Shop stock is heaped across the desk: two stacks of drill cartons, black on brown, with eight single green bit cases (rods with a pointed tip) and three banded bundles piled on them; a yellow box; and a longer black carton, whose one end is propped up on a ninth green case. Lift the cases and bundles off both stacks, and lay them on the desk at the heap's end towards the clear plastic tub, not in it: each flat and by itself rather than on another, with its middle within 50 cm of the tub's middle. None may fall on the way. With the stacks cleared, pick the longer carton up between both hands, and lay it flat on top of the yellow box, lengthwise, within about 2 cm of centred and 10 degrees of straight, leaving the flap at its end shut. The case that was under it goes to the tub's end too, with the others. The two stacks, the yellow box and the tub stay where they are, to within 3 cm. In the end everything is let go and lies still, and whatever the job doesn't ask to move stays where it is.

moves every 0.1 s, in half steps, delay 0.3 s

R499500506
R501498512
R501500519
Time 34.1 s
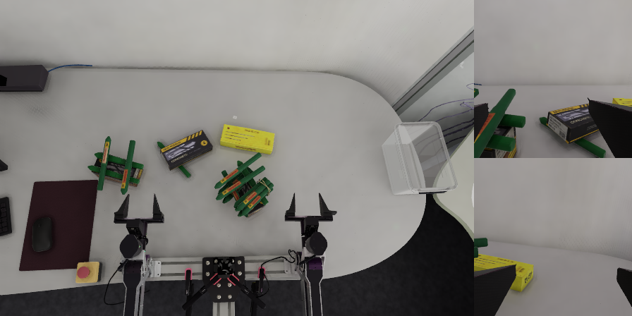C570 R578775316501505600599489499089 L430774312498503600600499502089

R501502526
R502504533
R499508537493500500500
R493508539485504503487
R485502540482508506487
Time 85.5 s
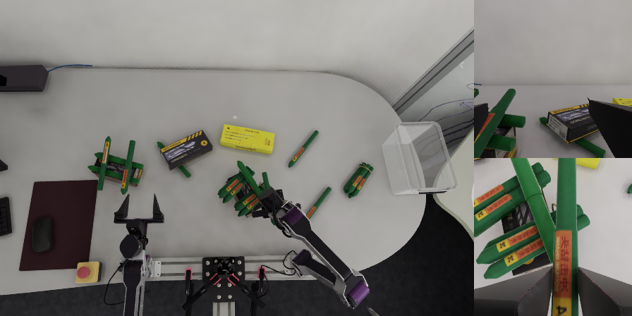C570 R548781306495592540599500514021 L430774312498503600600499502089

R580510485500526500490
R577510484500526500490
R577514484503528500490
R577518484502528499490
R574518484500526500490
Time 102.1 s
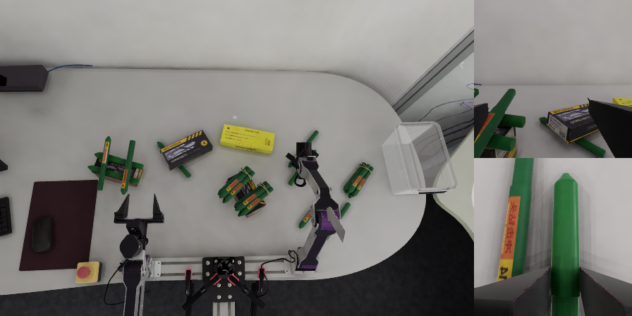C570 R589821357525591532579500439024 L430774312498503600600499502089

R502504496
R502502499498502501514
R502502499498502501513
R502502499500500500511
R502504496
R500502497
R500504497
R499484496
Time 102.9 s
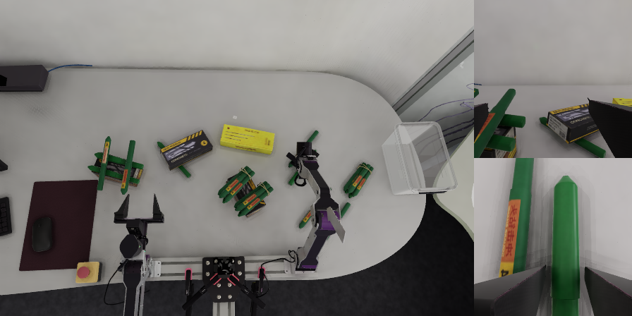C570 R589821357525591533579501438035 L430774312498503600600499502089

R498464494
R487434489
R476414490
R459422487503502500500
R447440484
R438456478500500500540
R435464475499500498540
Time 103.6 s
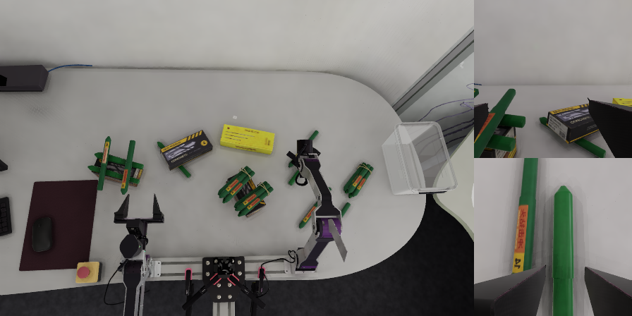C570 R586808354526591532577500437035 L430774312498503600600499502089

R437464476499498498527
R434466476500498500507
R435466477
R435466475
R435468475500500500500
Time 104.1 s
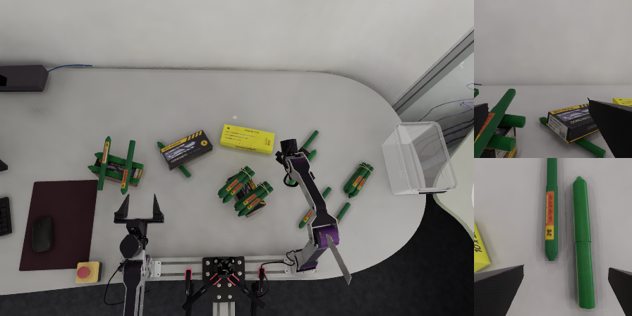C570 R571800349526591531576500435075 L430774312498503600600499502089

R434468476
R433472474
R433474474499500498500
R432478473
R431480475
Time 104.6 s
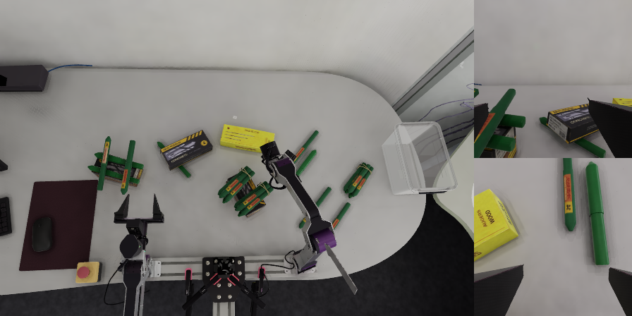C570 R556792343526591531575501434075 L430774312498503600600499502089

R430484474499498498500
R432486473
R430488474497500500500
R430490474
R430494474
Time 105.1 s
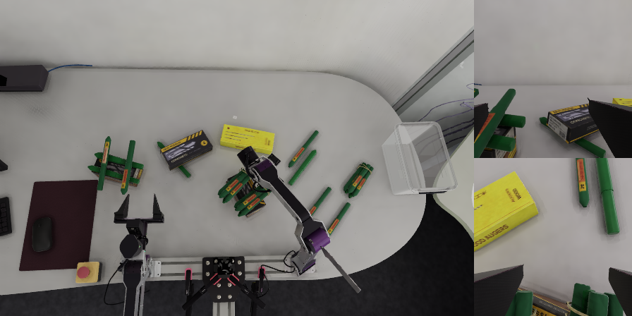C570 R540787337527591531574501433075 L430774312498503600600499502089

R429496472499500498500
R430494471
R434496473
R456498482
R464502487
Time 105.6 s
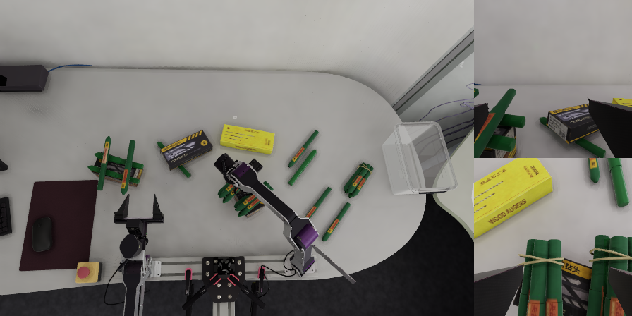C570 R524784331527592530572502431075 L430774312498503600600499502089

R468504486498502497500
R466506487
R473506490
R485512493
R493516497
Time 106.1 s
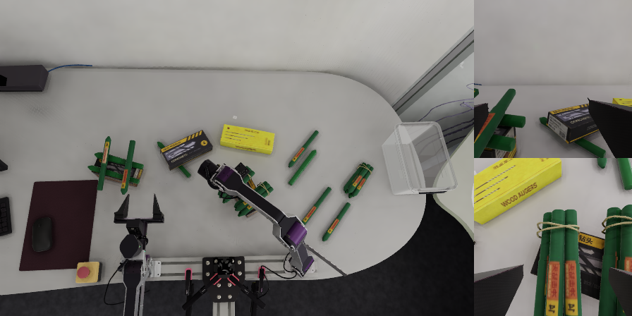C570 R514783327527591530572501431075 L430774312498503600600499502089

R497520500
R498522501
R500522500
R500520500
R500514497
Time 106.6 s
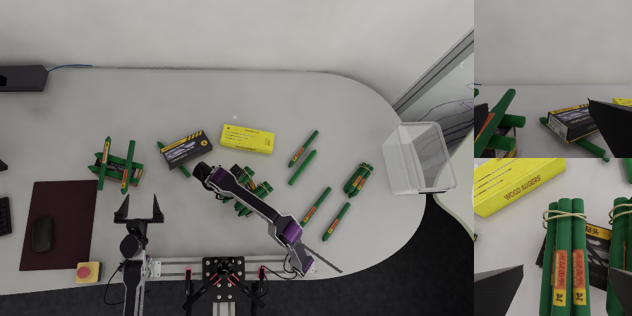C570 R512786327527591530572501431075 L430774312498503600600499502089

R500510497
R502506499
R500504500
R500504500
R500504500
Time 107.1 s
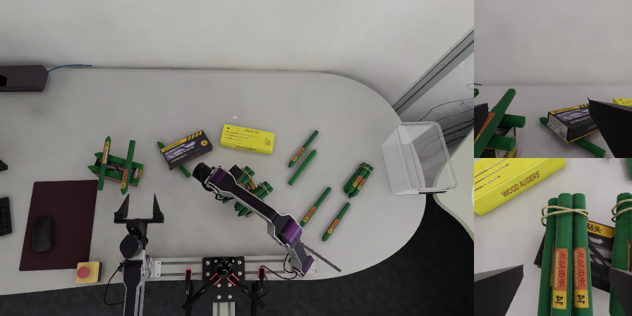C570 R512788327528591530573500431075 L430774312498503600600499502089

R502504499
R500504497
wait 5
R501518502
R503532505
R509542506
R511538505
R512532506
R508524504
R506520505
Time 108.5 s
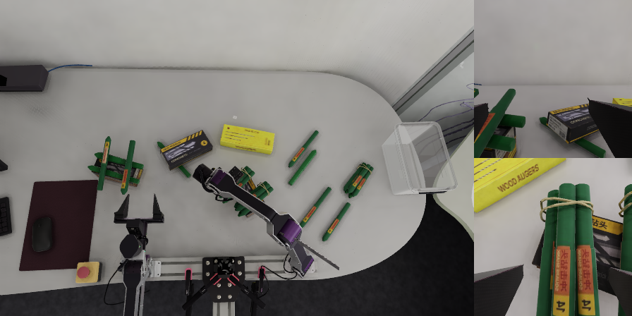C570 R512794328528591530572501431075 L430774312498503600600499502089

R505516504
R506516505
R505510504
R505510504
R503512505
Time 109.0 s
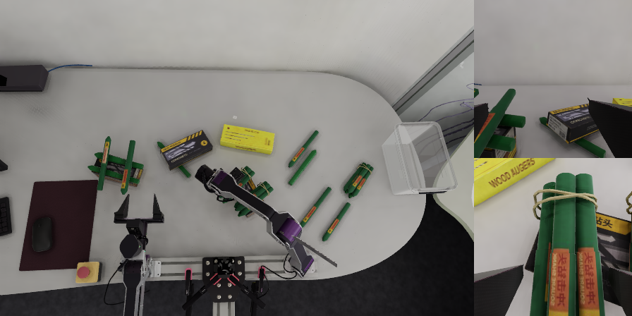C570 R513799328528592529572500431075 L430774312498503600600499502089

R503512505
R503508505
R502502503
hold
hold
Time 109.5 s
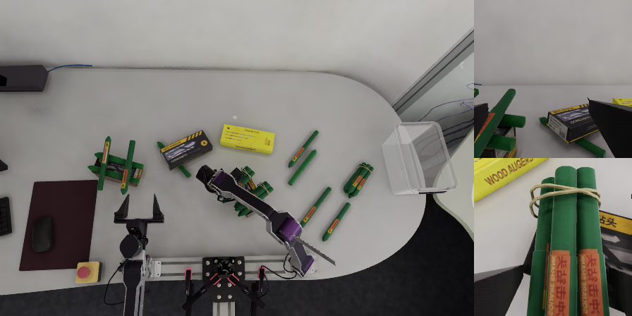C570 R514801329528592529572500431075 L430774312498503600600499502089

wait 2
R501500502500500500460
R501500502500500500460
R501500502500500500460
R503500500500500500460
R503500500500500500460
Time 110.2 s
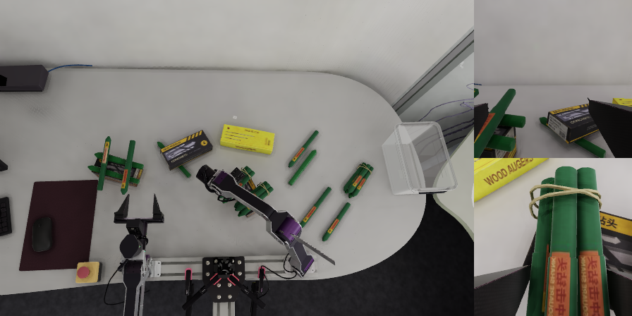C570 R514801329528591529572500431056 L430774312498503600600499502089

R503500500500500500460
R503478500
R503458500
R510428497
R511400502
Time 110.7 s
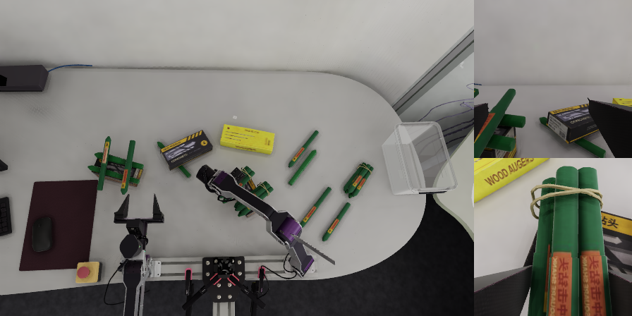C570 R514801329528591529572500431056 L430774312498503600600499502089

R535410497506500505490
R556432492507500507490
R566454485505500504490
R569466483
R570472485506498505490
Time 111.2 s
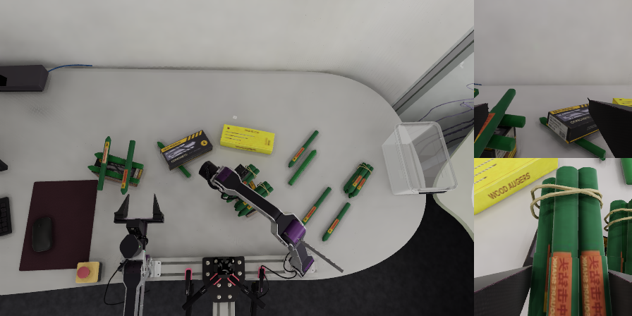C570 R521789327529592527573497432056 L430774312498503600600499502089

R574476484505500504490
R576478483505502504490
R575482481507500503490
R572484484508500504490
R573484482507500503490
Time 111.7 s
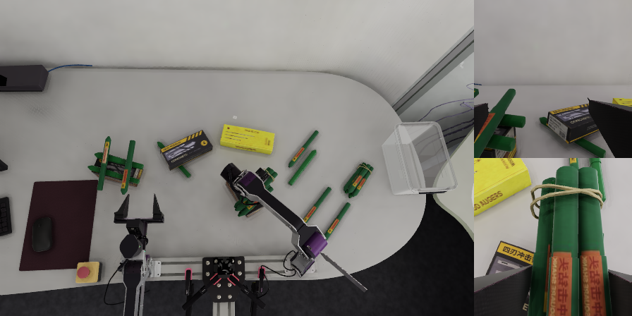C570 R537787323529592527574496433056 L430774312498503600600499502089

R574486484507500503490
R574488484505502504490
R573490485506502505490
R573490485508502504490
R573492485510502503490
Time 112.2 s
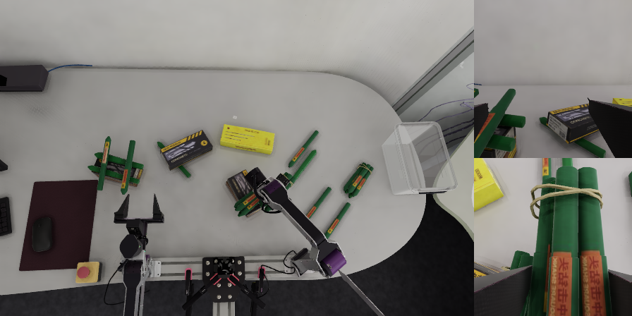C570 R555787318529592527575496434056 L430774312498503600600499502089

R573494485508502504490
R573496485508502504490
R571496486508504501490
R572496488508504501490
R572498488508502501490
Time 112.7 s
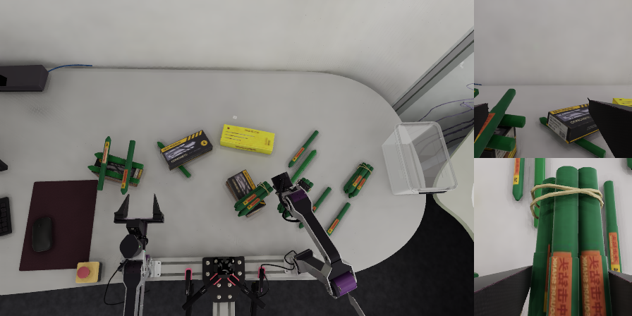C570 R572789313527592527577496436056 L430774312498503600600499502089

R574496490508504501490
R572498488508504501490
R575498488510504500490
R575500488510506500490
R576500490510506500490
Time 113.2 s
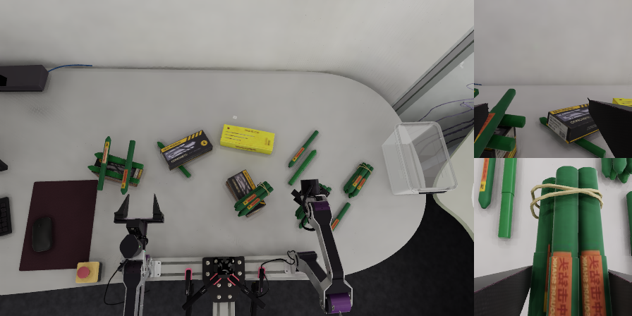C570 R589792309525593527578497437056 L430774312498503600600499502089

R576502490509506499490
R576502490509506499490
R576504490509504499490
R579506491508504497490
R578508489507506495490
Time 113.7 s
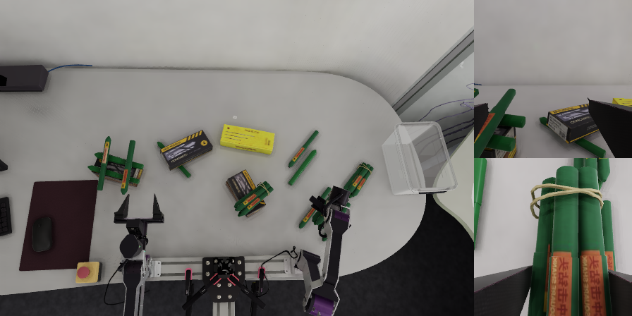C570 R605795304524593528578499438056 L430774312498503600600499502089

R576510490506504498490
R578512489506504498490
R578512489505504497490
R577514492505504497490
R579518493505502497490
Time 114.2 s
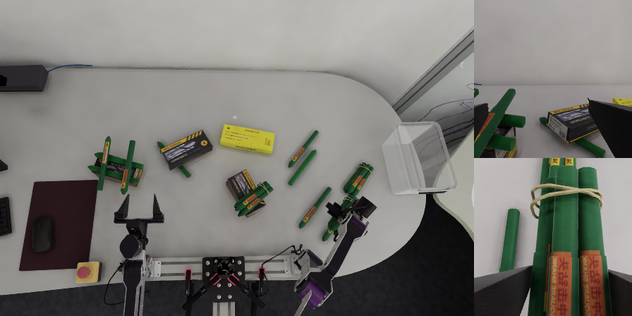C570 R621801300523593529579500438056 L430774312498503600600499502089

R576518493507502495490
R561532496505502497490
R544540500505502497490
R531542502
R521532502
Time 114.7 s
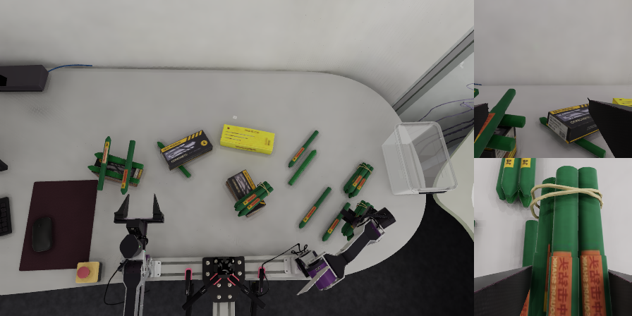C570 R636808296524593530578500438056 L430774312498503600600499502089

R516524506
R514516510505498494490
R511510509504498495490
R511506509504500495490
R513502511505500494490
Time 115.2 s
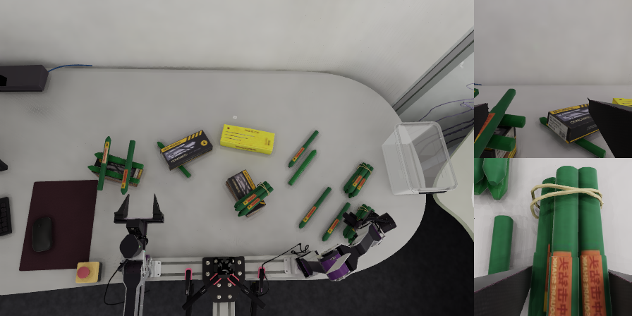C570 R639818295523593530578501437056 L430774312498503600600499502089

R513502511505500494490
R511504509
R509506509
R506508505
R502506503
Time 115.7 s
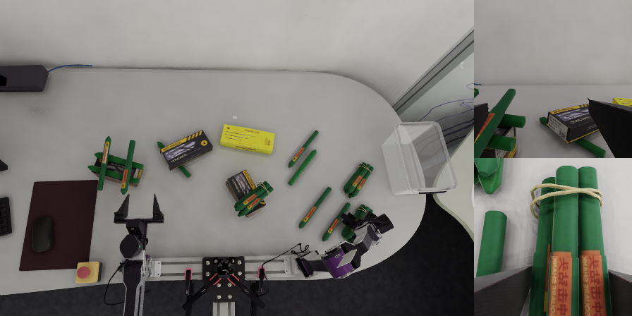C570 R640821295525592531578500438056 L430774312498503600600499502089

R498506501
R498506501
R498504501
R497504500
R497504500
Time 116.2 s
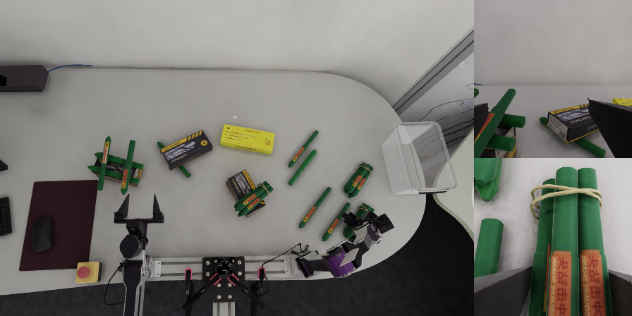C570 R641821296526591532578500438056 L430774312498503600600499502089

R497504500
R497504500
R497504500
R497504500
R497504500
R498504501
R497504500
R497504500498500501514
R497504500498500501513
R497504500498500501511
hold
R501496502
R501494502
R501480502
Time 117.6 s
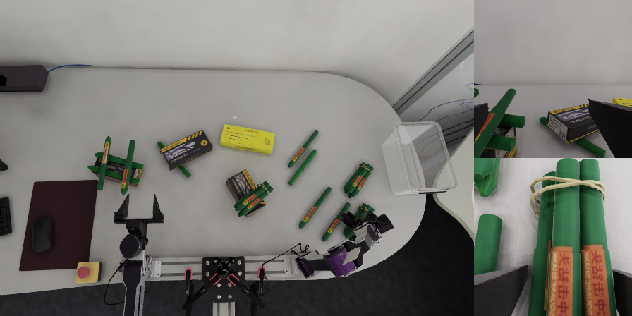C570 R641823296525592532578500438067 L430774312498503600600499502089

R500464500
R494438499
R492416503
R474418509503502493500
R458430513505502494500
R440448516504500495508
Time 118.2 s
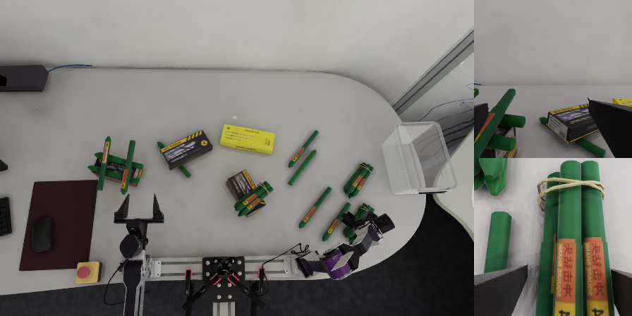C570 R638816294523593530578501437067 L430774312498503600600499502089

R432460514501500494508
R429468514501500494505
R429468514
R427468515504498495500
R430468515505498497500
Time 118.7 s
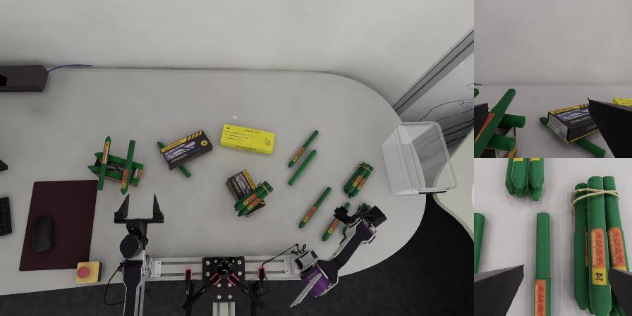C570 R625806297525592529575500434075 L430774312498503600600499502089

R427468515505498497500
R426470513502500496500
R426470516
R426470516503496498500
R424470517503496498500
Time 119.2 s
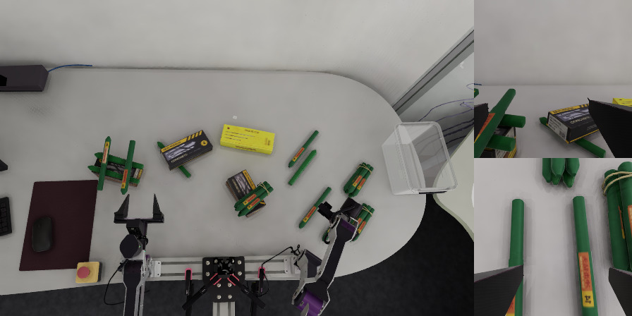C570 R608801299527592528572500431075 L430774312498503600600499502089

R428472516503496498500
R426474516503494498500
R424474514502496499500
R424476514
R424478514502496499500
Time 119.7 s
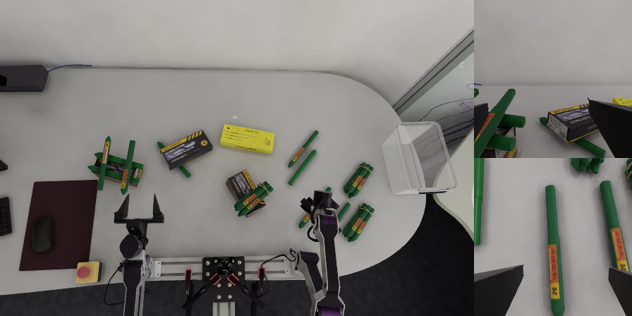C570 R591795302529592528570500429075 L430774312498503600600499502089

R422480514
R423480513500496500500
R424480514
R423480513500498497500
R425482512500500497500
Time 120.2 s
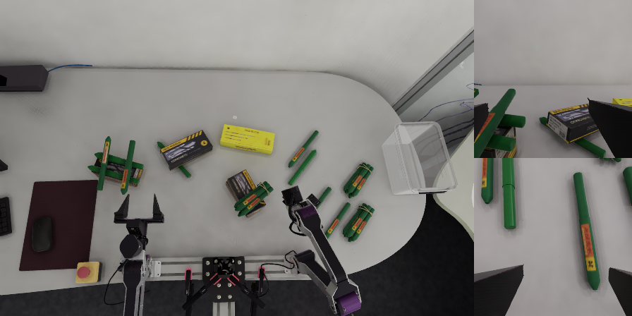C570 R573791305529592528569500428075 L430774312498503600600499502089

R423482513
R422482514500498500500
R422482514
R423484513500500500500
R420484512
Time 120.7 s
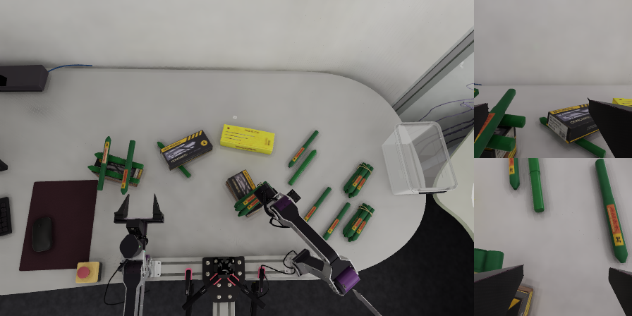C570 R556788308530591527567500426075 L430774312498503600600499502089

R422484511500500500500
R426486510500502500500
R438490510
R447492508
R459492507
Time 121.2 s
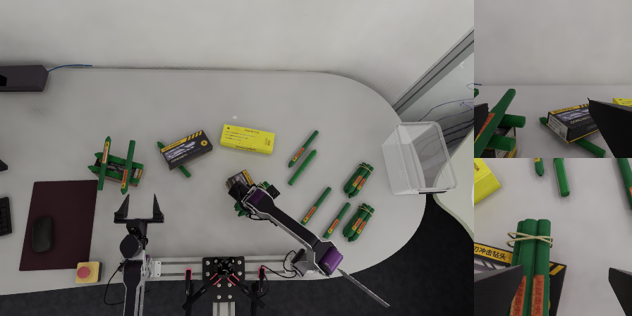C570 R539785310531591526565500424075 L430774312498503600600499502089

R465492505
R480492502
R488500501501502502500
R494506502
R495510503
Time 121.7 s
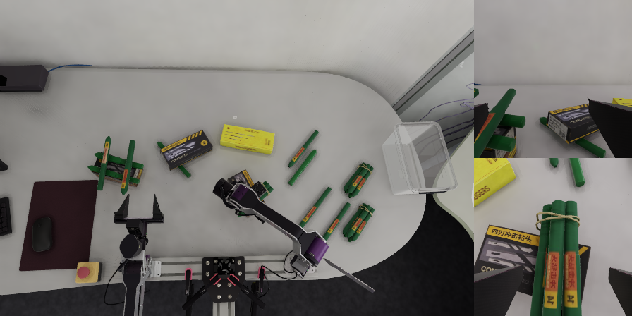C570 R530785312531591526566499425075 L430774312498503600600499502089

R495510503
R498510504
R496510505
R497506502
hold
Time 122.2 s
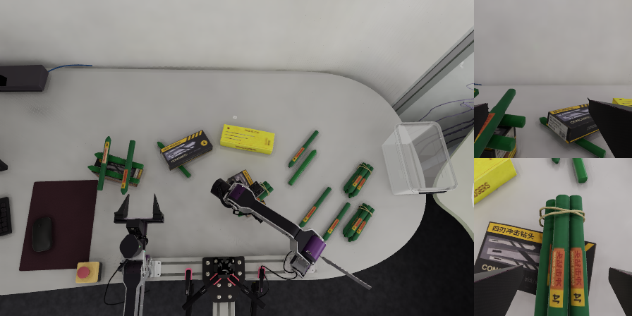C570 R529788313532591526565499424075 L430774312498503600600499502089

R498496501
R498494501
R498494501
R498494501
R498494501
R498494501
R498496501
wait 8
R502514503 L501500504
